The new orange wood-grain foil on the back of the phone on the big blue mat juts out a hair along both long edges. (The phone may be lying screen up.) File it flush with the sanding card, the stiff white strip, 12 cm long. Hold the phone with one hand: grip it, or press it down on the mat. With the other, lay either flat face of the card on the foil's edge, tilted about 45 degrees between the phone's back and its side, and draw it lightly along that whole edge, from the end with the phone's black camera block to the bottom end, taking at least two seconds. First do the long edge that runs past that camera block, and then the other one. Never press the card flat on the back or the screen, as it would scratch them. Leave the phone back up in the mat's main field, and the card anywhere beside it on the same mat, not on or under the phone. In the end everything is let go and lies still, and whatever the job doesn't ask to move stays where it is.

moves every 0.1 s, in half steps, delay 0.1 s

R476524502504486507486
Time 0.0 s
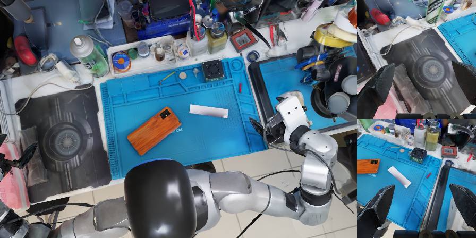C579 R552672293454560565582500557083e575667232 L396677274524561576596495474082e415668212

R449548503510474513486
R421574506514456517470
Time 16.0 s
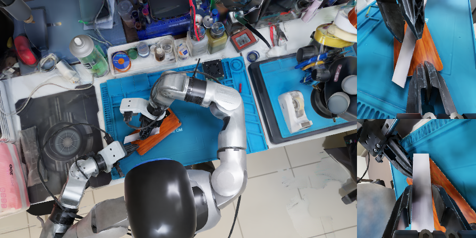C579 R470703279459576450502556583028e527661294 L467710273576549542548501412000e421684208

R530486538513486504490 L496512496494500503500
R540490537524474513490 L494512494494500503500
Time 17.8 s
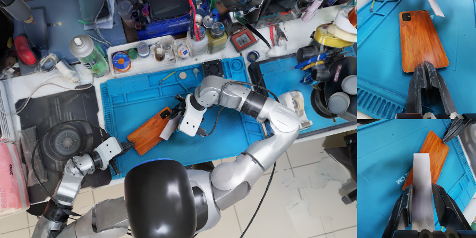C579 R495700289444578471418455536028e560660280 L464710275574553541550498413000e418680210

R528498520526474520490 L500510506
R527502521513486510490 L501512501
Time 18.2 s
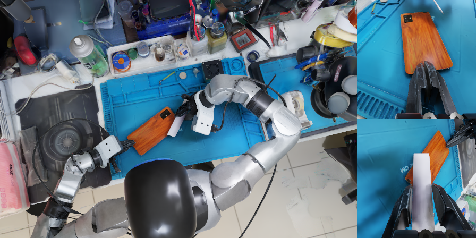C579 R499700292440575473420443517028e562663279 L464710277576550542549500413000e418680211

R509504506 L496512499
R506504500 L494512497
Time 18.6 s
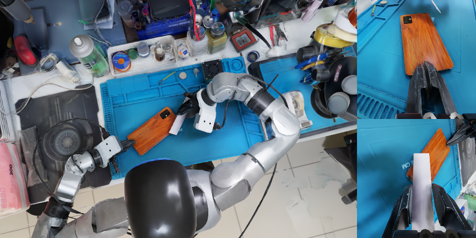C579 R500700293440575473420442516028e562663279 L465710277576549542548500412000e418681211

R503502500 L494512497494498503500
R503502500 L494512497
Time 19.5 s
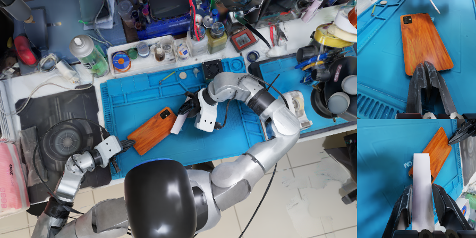C579 R502701294440575473420442517028e561664279 L465710277576549542548500412000e418681212

R514520531 L493512496494498503500
R506516523 L493512496494498503500
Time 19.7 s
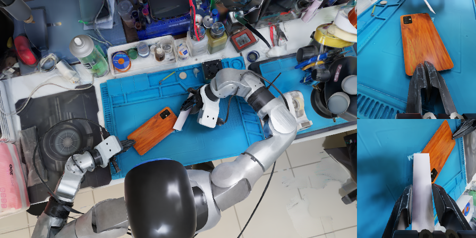C579 R503703297440576473420443517028e560665280 L465710277576549542548500412000e418681212

R499512516 L493512496494498503500
R496508507 L494510497
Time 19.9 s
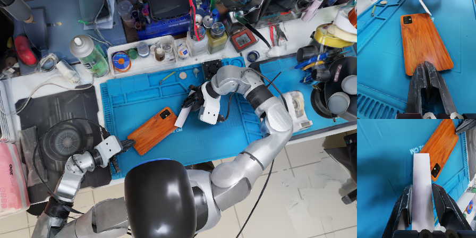C579 R504705300440575473420443518028e559667282 L465710277576549542548500412000e418681212

R494508503 L494512497
R496506501 L494512497494498503500
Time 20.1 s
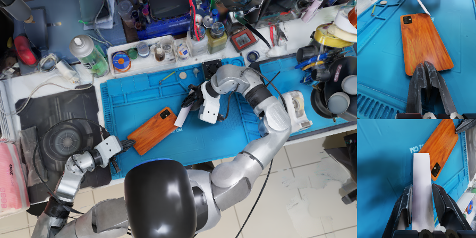C579 R504705300440575472420442518028e558667282 L465710277576549542548500412000e418681212

R496504501 L493512496494498503500
L493512496494498503500
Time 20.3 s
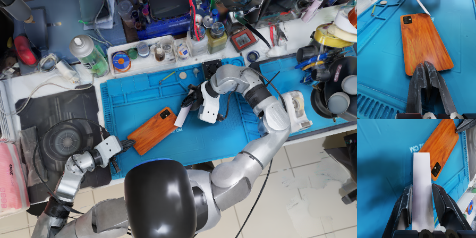C579 R503705300440575472420442517028e558668282 L465710277576549542548500412000e418681212

L493512496494498503500
L494512497
L494512497
L493512496494498503500
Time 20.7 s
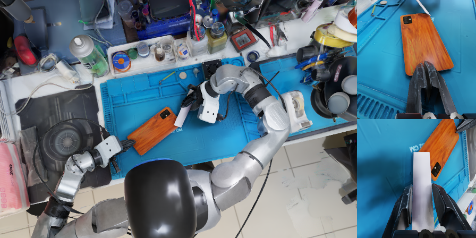C579 R503705300440575472420442517028e558668282 L465710277576549542548500412000e418681212

L493512496494498503500
L494512497494498503500
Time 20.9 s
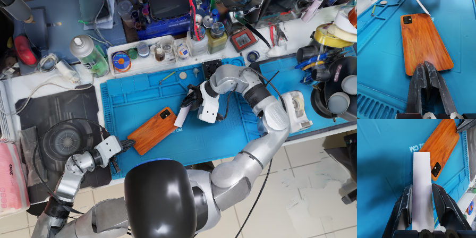C579 R503706300440575472420443517028e557668282 L465710277576549542548500412000e418681212

L494512497494498503500
R497500497 L493512496494498503500
R493500496 L493512496494498503500
R487500490 L494512497494498503500
R483498486 L494512497494498503500
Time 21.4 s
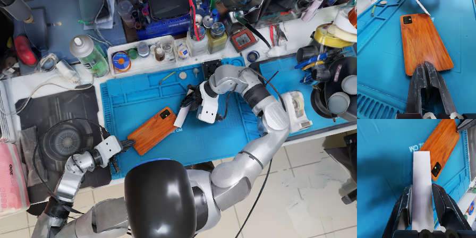C579 R503706300440576473420443518028e557668282 L465710277576549542548500412000e418681212

R480496483501500501490 L493512496494498503500
R482496482503502500490 L493512496494498503500
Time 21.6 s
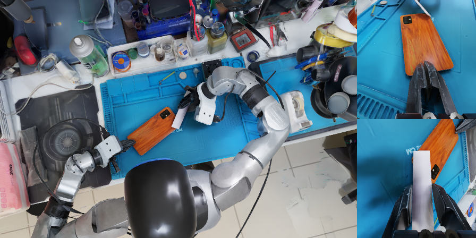C579 R501706299440575473420443518028e558668282 L465710277576549542548500412000e418681212

R480496480506504500490 L494512497494498503500
R479494482506504500490 L494512497494498503500
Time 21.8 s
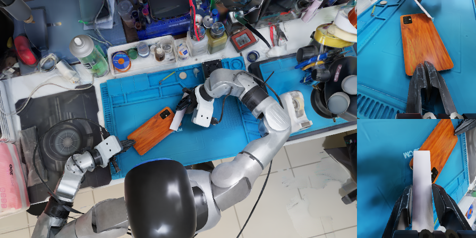C579 R499706297440576474420443518028e558667282 L465710277576549542548500412000e418681212

R477494483506504500490 L493512496494498503500
R477496483506502500490 L493512496494498503500
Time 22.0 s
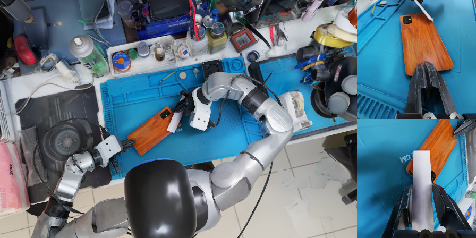C579 R497706296440576476420443518028e559667281 L465710277576549542548500412000e418681212

R479496482506502500490 L494512497494498503500
R479496482506504500490 L494512497494498503500
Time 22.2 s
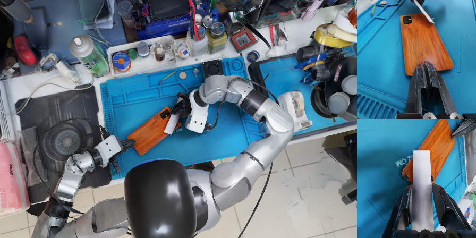C579 R495705294440577477420443518028e559666281 L465710277577549542548500412000e418681212

R479496482506504500490 L493512496494498503500
R477496480506504500490 L493512496494498503500
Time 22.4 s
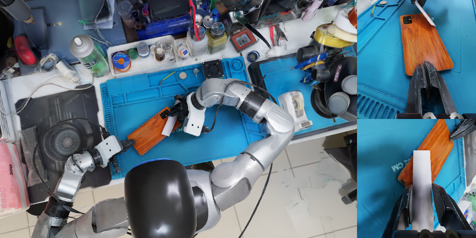C579 R493705293440577479420443518028e560666281 L465710277577549541548500412000e418681212

R477498480506504500490 L494512497494498503500
R479498482506504500490 L494512497494496503500
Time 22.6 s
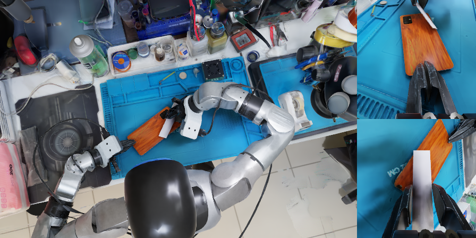C579 R491705291440578481420443518028e560666281 L465710277577549541548500412000e418681212

R479498482506502500490 L493512496494496503500
R477498480504502499490 L493512496494498503500
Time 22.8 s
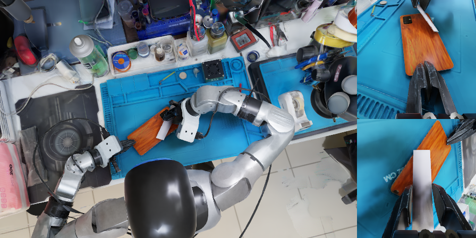C579 R490705290440578483420443518028e559666281 L465710277577549542548500412000e418681212

R476498479 L494510497
R477498480504502499490 L494512497494498503500
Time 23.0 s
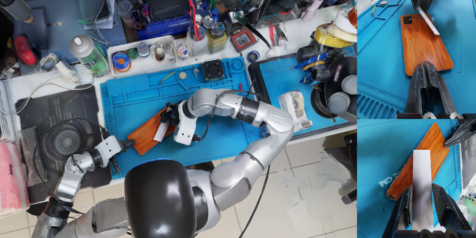C579 R488705288440578484420443518028e559666281 L465710277576549542548500412000e418681212

R479500479 L494512497494498503500
R479500479506502500490e489518506 L493512496494498503500
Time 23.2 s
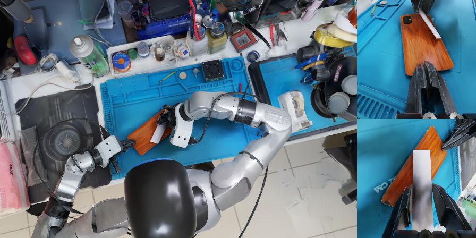C579 R485704287440579485420443519028e558667282 L465710277576549542548500412000e418681212

R479500479e487520507 L493512496494498503500
R479498482506502500490 L493512496494498503500
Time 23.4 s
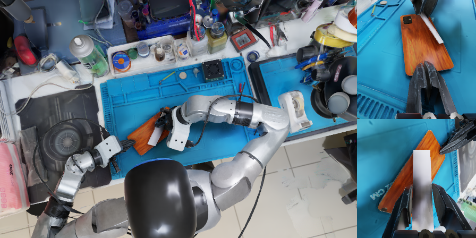C579 R483705285440579486420443519028e557668283 L465710277576549542548500412000e418681212

R479498485507502499490 L494512497494498503500
R479500482507502499490 L494512497494498503500
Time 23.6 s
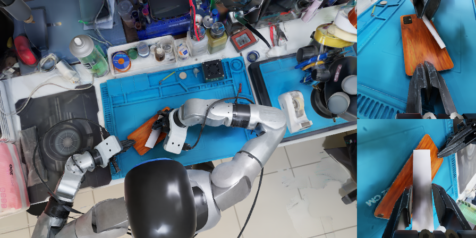C579 R481704283440579488421442519028e555670284 L465710277576549542548500412000e418681212

R482502482506502497490 L494512497494498503500
R482502482 L493512496494498503500
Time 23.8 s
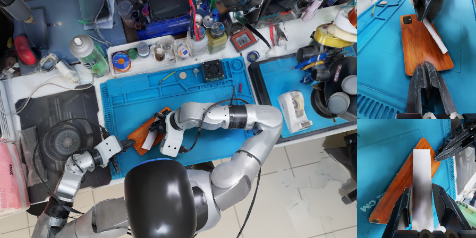C579 R479704282440579489421442518028e554670285 L465710277577549542548500412000e418681212

R480502483504502499490 L493512496494498503500
R482502482504502499490 L493512496494498503500
